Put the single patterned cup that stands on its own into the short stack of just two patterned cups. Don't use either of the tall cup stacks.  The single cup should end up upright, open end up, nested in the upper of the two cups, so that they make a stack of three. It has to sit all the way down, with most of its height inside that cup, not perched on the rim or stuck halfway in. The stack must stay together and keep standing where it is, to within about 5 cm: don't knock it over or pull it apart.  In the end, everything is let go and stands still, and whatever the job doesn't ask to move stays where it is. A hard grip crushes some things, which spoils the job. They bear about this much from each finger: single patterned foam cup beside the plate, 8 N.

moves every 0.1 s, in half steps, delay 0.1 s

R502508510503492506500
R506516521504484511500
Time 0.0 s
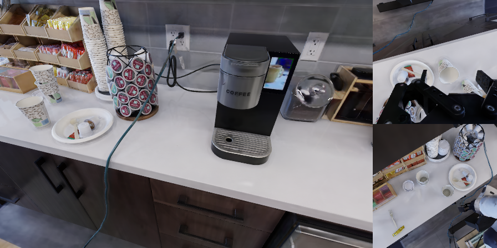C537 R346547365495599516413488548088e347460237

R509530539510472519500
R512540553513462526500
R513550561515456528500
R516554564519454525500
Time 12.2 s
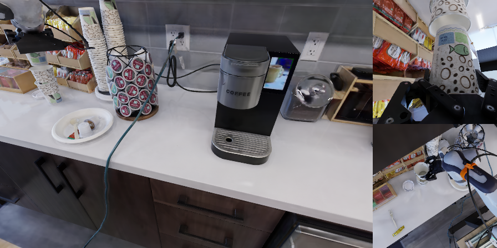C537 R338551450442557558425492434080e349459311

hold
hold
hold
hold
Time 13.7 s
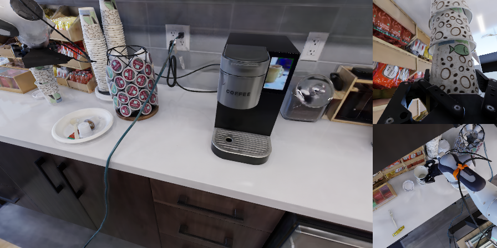C537 R336565451443558558424491435080e345464318

R501530494504496497500
R501528494504496497500
R501526494504496497500
R501524494506496497500
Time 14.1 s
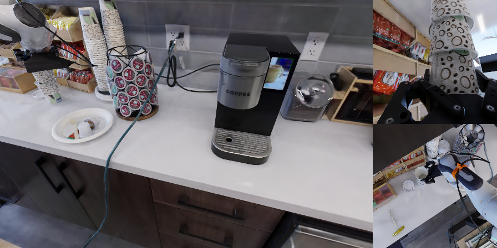C537 R336568450443558558424491435080e344465320

R501522494506496497500
R501520494505496495500
R501514494503496495500
R501508494503496495500
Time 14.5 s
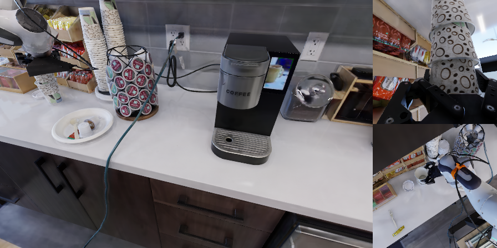C537 R336571450443557559424491435080e343466321

R501504494504496497500
R503502495506496497500
R503502495506496497500
R503502495504496497500
R501502494
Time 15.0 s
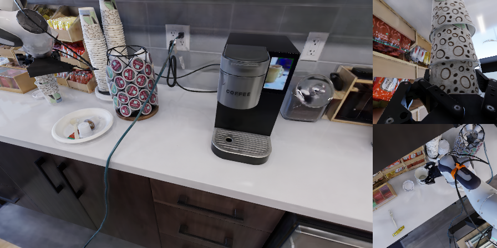C537 R336572450443557559425492435080e343466322

R501502494
R499502494
R499502494
R499500496
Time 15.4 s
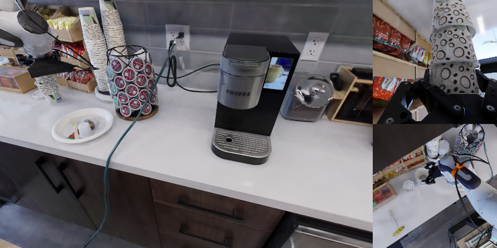C537 R336572450443557558426493434080e343466322

hold
hold
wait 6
R500496498500500500508
R500496498500500500508
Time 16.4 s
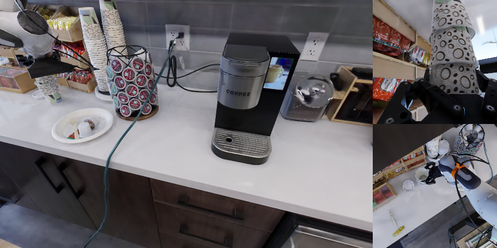C537 R336573450443557558426493433081e343466322

R500496498500500500506
hold
hold
hold
